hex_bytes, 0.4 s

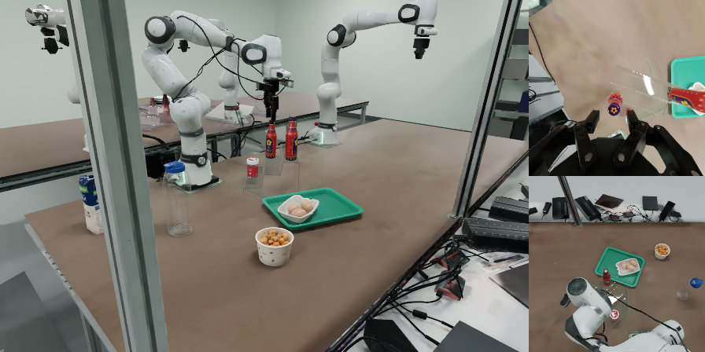R 32 327 1623, 1 100 2, 30 2 -95, 56. Camera 614, 0 36 93, 100 -1 0

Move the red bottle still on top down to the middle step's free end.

882C055977FF804A7A000
